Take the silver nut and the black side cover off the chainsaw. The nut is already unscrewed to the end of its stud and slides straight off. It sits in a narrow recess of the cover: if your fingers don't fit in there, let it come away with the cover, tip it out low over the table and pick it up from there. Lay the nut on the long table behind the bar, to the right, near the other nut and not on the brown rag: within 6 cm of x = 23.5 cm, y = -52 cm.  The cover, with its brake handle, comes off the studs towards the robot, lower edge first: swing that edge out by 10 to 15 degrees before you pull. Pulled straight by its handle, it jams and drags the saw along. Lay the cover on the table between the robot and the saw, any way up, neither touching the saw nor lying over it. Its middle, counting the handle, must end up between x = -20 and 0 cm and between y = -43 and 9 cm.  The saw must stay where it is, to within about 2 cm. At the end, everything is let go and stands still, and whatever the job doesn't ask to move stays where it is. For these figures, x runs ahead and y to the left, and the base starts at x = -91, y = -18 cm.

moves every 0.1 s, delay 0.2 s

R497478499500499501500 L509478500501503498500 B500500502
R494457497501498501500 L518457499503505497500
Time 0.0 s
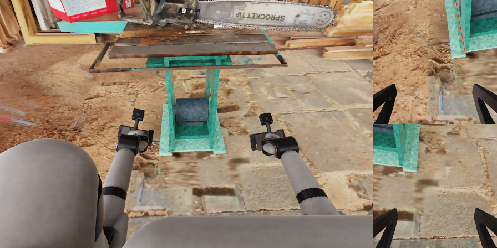C546 R586658382511568572598479504089e578602266 L448652386486564576597523499089e458602267

R492444498503497502493 L521446499504507497500
R493449494501497502493 L522451497503507496500
R494455491499497502492 L521455495502507496493
R494453493500497502500 L521454495502507496493
R493450496501496502494 L520452497502507496494
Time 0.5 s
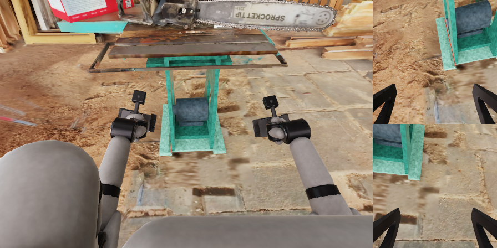C546 R583634382508566575598481507081e581602265 L457626386496558581598519491088e454601265

R492446498501496502500 L519450500502507496500
R492445498501497502494 L520446503503507497500
R491445497501496502500 L521444504504507497500
R491446497502496503494 L520446503504507496494
R492445498502496502500 L520446504503506496494
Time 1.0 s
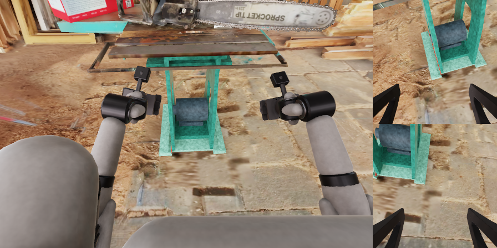C546 R580611379503566575598484511073e585599267 L467604385509555583597513481081e452599268

R491446498501497502494 L522445504503506496495
R490444498502496502500 L523443505504507495500
R490443498502496503494 L522444504504507496500
R496444497501498501500 L522444504504507496500
R499443498503496500494 L523442503504508496494
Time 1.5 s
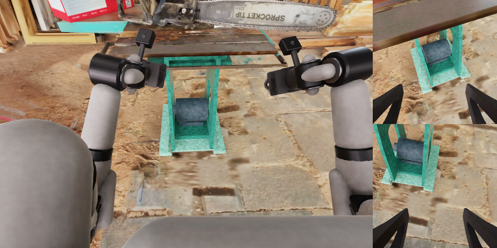C546 R574584377494564577598488517063e588591278 L477577386522549584595509470073e452592279

R497463498500499500500 L515461502502505497494e495464503
R498461498501498500500 L515461501502505497500e494463504
R497473497498500500500 L506475502
R496464497501498501500 L511465503502503498500
R498472497499501500500 L508474502
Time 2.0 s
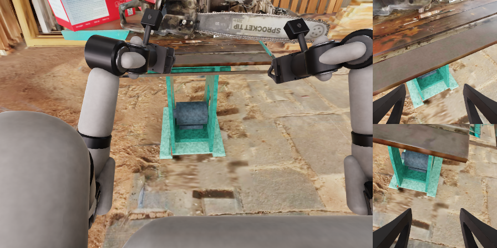C545 R564570377488561578597490523056e587583282 L480563387533542585592505461067e445586283

R496463497501498501500 L513464502501504498500
R497473497498500500500 L510473501501503498500
R496463497501498501492 L514465501501505497495
R497472497499501500492 L511473501501503498495e493466498
R496463497501498501500 L514465501501504497500e494463503
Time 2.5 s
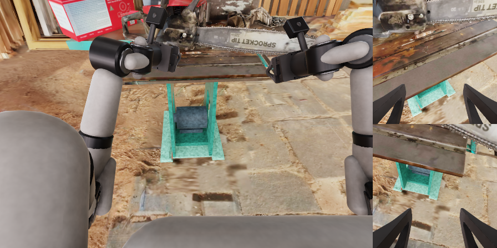C545 R566571377486560578596491525056e590585283 L487563389538538584590505457067e448587285

R497473497498500500500 L506474502
R496463497501498501500 L511460503503504498500
R497471497499501500500 L509473501501503499500
R496463497501498501500 L513463501502504498500
R497473497498500500500 L509473501501503498500
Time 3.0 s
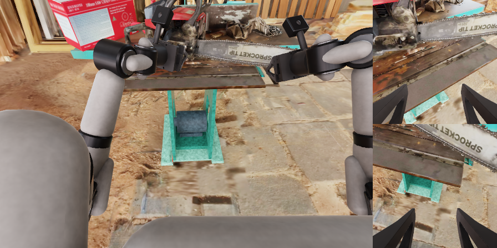C545 R563571375483559579596491527047e589586281 L492563388545534582587503451062e445588284

R496464497501498501493 L513464502502504497494
R497471497499500500493 L510474502501503498494
R495463497501498501500 L513464502501504498500
R496473497499500501500 L509473501501503499500
R498485498 L508475501501503498500
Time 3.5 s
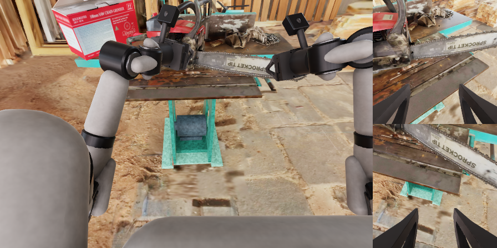C546 R564570376482558579596492528041e590588283 L500563391552530580583502445057e447589288

R501495499 L507479501501503498500
L507483501e497483505
R500502499 L506485501e497485505
R500502499 L503487502501501500500
L502492502
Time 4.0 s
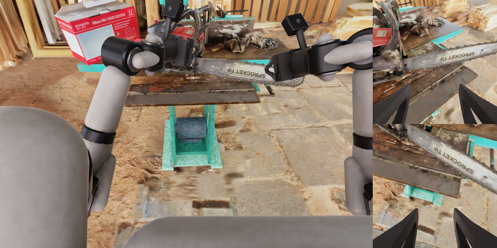C546 R559567373480558579595493529041e587584280 L500556388556527578581500441057e444583286

L502494502
L503493501
L503493501500501499500
L504493501
L502495501
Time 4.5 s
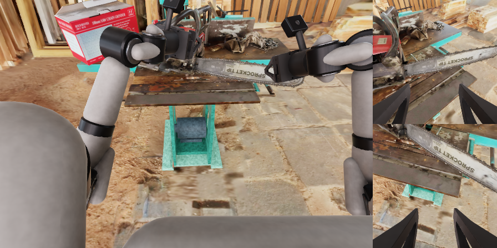C546 R559568373480558579595493529041e587585280 L502551388557526578580501441057e444580288

L501497501e500494499
Le499494498
L498501502
L499501502
hold
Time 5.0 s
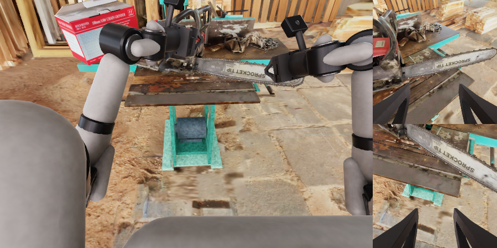C546 R559568373480558579595493529041e587585280 L503549388558525577580500440057e444579289

hold
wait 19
B503496503
B507493506
B511490508
B513488510
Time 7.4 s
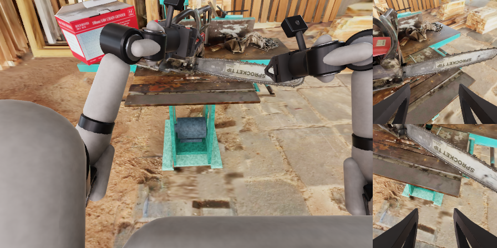C546 R560568373480558579595493529041e587585280 L502549389558526577580500440057e444579289

B514487510
B514486510
B514486510
B514486510
B514486510
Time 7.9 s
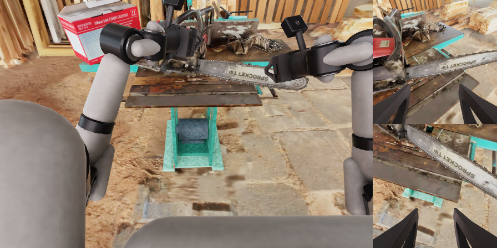C546 R562572375480558579595493529041e589589282 L504554390558526578580500440057e446584291

B514487510
B514487510
B514487511
B514487511
B514486511
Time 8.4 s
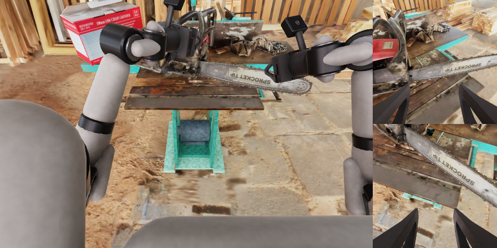C545 R566570374480558579595493529041e594587281 L509552389558526578580500440057e451582289

B514486510
B514486510
B514486510
B513487510
B513487510
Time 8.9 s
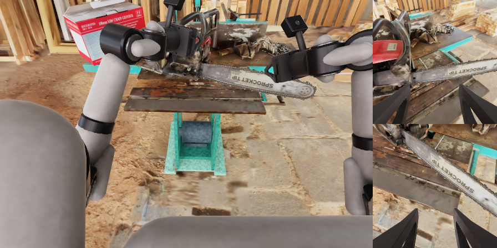C545 R564569376480558579595493529041e591586283 L507551392558526577580500440057e448581292

B513487510
B514486510
B514486510
B514486510
B514486510
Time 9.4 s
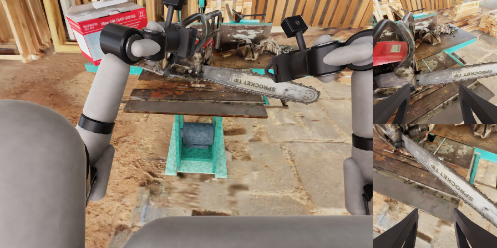C545 R562571374480558579595493529041e590588281 L505552389557526578580500441057e446582289

B514487510
B514487511
B514487511
B514486511
B514486510
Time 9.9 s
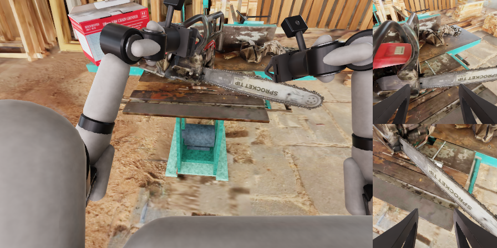C546 R563569375480558579595493529041e591586283 L506551391557526578580500441057e447581291

B514486510
B514486510
B513486510
B513486510
B513487510
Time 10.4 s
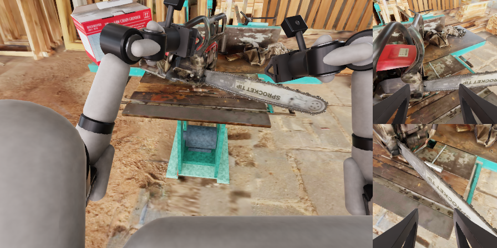C545 R561570374481558579596493528041e588587281 L504552390558526577580500440057e445582291

B514487510
B514487510
B514486510
B514486510
B514486510
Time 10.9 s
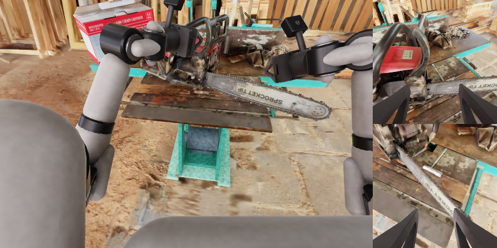C545 R563569373480558579595493529041e590586280 L506551388558526577580500440057e447581289

B514486510
B514487510
B513487511
B513487511
B513486510
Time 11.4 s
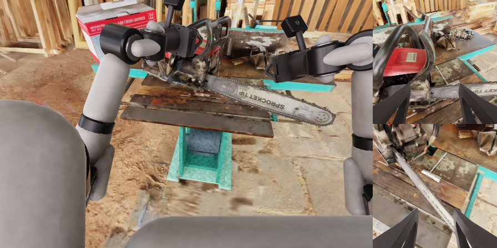C545 R561571375480558579595493529041e588588282 L504553390558526577580500440057e445583291

B514486510
B514486510
B514486510
B510490507
B506493504
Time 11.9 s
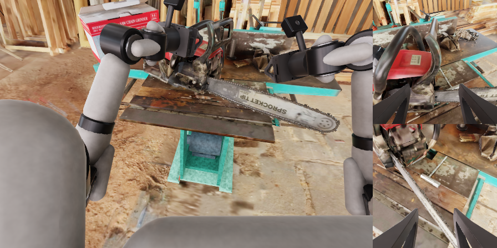C545 R564568373481558579596493529041e591585279 L507550388558526577580500440057e448580289

hold
hold
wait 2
L509503511496501502500
L518506522492501504500
L515501517494501503500
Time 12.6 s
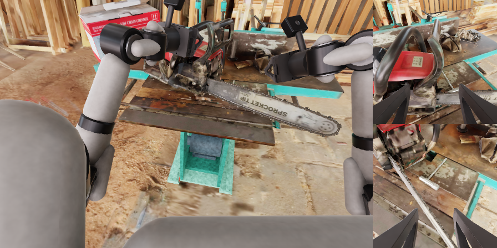C545 R562569375480558579595493529041e589586282 L505552391558527577580500440057e447580292

L516498517495501502500
L519507523492501504500
L515505515494501503500
L515499511498501501500
L515505515497501501500
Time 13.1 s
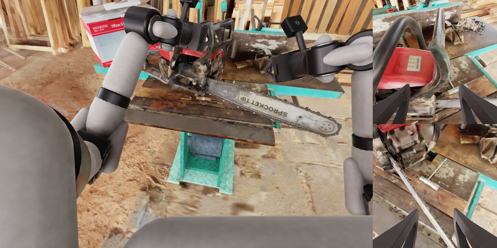C545 R562569375480558579595493529041e589586282 L513556402556539573580497440057e453571301

L513506511497501501500
L511501509
L511501510
L511505510
L507501505
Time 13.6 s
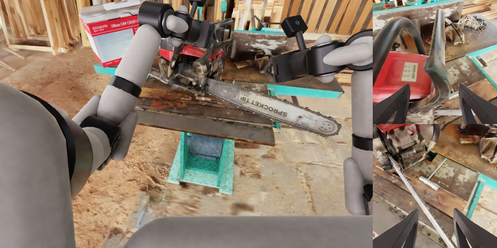C545 R562569375480558579595493529041e589586282 L518558408555543572580496440057e458566305

L506499504
L507500504
L508502504
L507501504
L506501505
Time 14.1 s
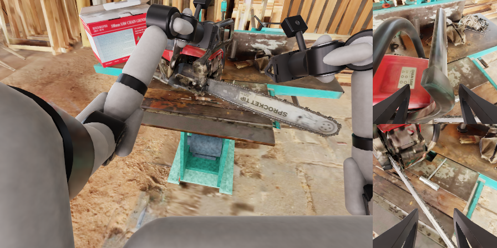C545 R562569375480558579595493529041e589586282 L520561412555543571580496440057e460564306

L507501505
L506500502
L505498500500501500460
L502497500500501500460
L502498500500501500460
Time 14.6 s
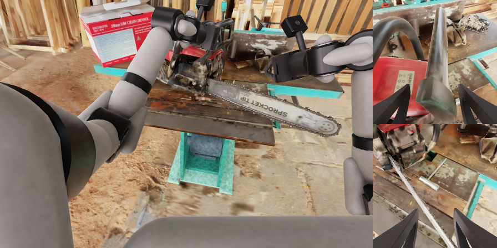C545 R562569375480558579595493529041e589586282 L522562414555543571580496440049e462563307

L502499500500501500480
L500499500500500500484
L500499500501500500484
L500499500501500500484
hold
L500498501
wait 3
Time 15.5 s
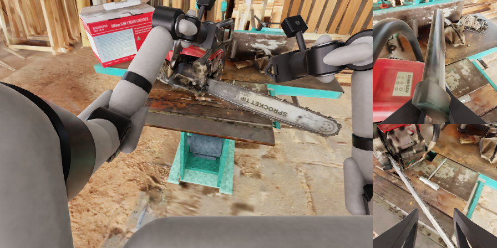C545 R562569375480558579595493529041e589586282 L523562414556543571580496440017e462563307

L500498500
L500498500
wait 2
L501500501498500502490
L502500502496500503490
L503501503494500504490
L504501502494500504490
L503501502494500504490
L503500502494500504490
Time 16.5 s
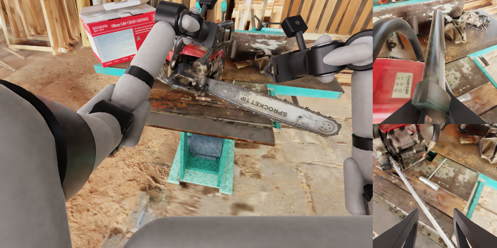C545 R562569375480558579595493529041e589586282 L524562415554547569580496440017e464559309

L503500502494501504490
L504500501494501504490
L503499500495500504490
L503498499495500504490
L498497492497501502490
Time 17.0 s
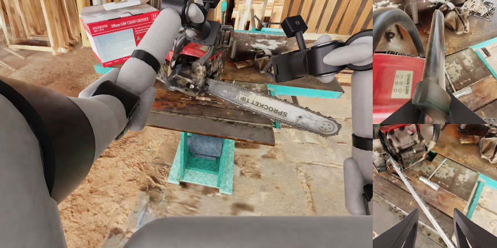C545 R562569375480558579595493529041e589586282 L524564417551557565580496441017e468552311

L494494486
L491495479501502501490
L488501474501502503490
L489505470502504503490
L492506468504505503490
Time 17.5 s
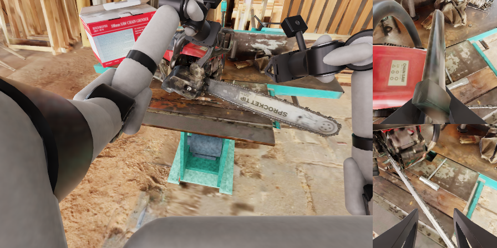C545 R562569375480558579595493529041e589586282 L523564410550560562579498439017e464555310

L493508468506506502490
L495511468508507501490
L496512469510508501490
L497511469510508501490
L493506472510507498490
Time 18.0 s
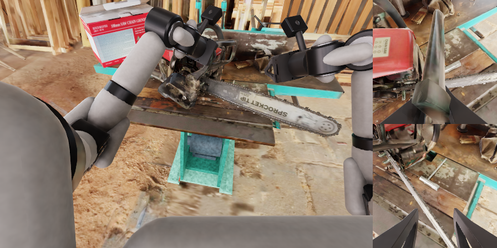C545 R562569375480558579595493529041e589586282 L521569394555555563571508430017e450567301

L490504474511507496490
L485500480510505493490
L481497484509503491490
L481495486509502490490
L486495483509503489490
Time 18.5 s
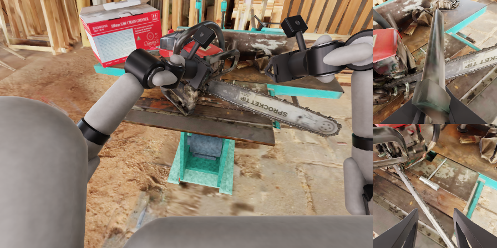C545 R562569375480558579595493529041e589586282 L518572381565541564564516425017e437576287

L487497485508503490490
L488499487507503491490e484502475
L489498487507503492490e485499478
L487497488506503492490
L486499489506502492490
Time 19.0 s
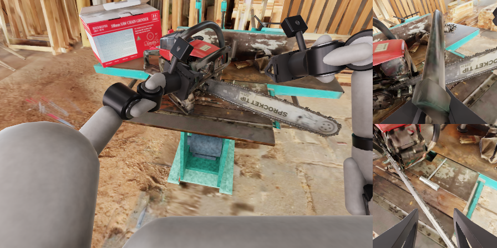C545 R562569375480558579595493529041e589586282 L510571375573518566564517425017e429583272

L488499487507503491490
L489501486507503491490
L488502487507503492490e495502481
L489500492505502494490e494497489
L491499497503501496490
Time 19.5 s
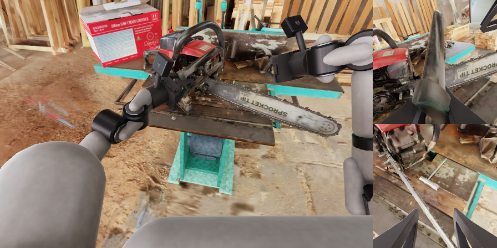C545 R562569375480558579595493529041e589586282 L503572369577499564563518425017e426587260

L502494509496499502490
L511488519491498509490
L502484526490497511490
L488483528491497510490
L474484524494498506490e487470518
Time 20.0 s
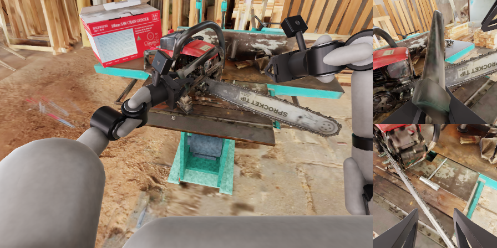C545 R562569375480558579595493529041e589586282 L503572371577504563562517423017e424583262

L467485518497499504490e486473508
L466488514498500503490
L478490509
L478489509498500501490
L473488511497501501490
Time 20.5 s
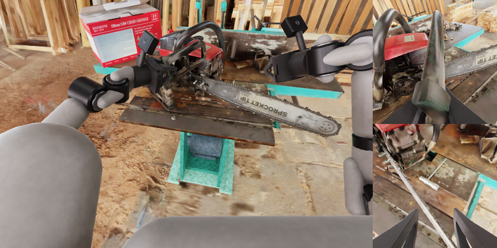C545 R562569375480558579595493529041e589586282 L490570380574517565563515424017e419573269

L466487515498500503490
L475488511
L483488507499500500490
L485487507499501500490
L482486508499500501490
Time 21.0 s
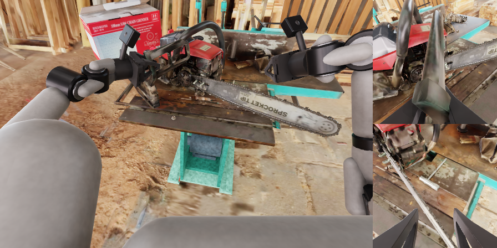C545 R562569375480558579595493529041e589586282 L477569385573523564563513423017e417567269

L485486507
L489487505
L491489504500500500490
L492487504
L492486504
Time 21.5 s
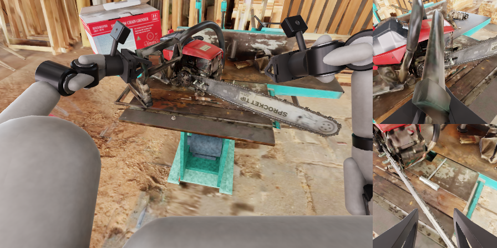C545 R562569375480558579595493529041e589586282 L470569388573526563562511423017e416565270

L492487504500500500490
L492487505
L495487504
L498489502
L500490501
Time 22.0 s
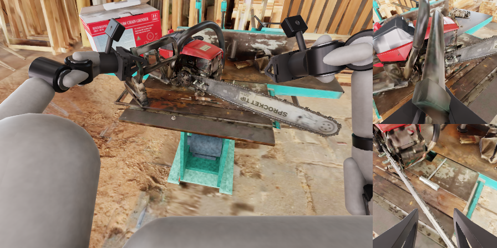C545 R562569375480558579595493529041e589586282 L467568389573528563562511423017e416563271

L500490501
L500490501
L500490501
L500491501
L499494500
L499497500
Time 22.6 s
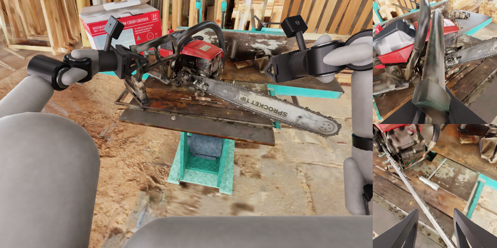C545 R562569375480558579595493529041e589586282 L467566389573527563562511423017e416563271

hold
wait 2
R485501500499495500500
R470503500497490499500
R464502500496489498500
R467499502497489499500
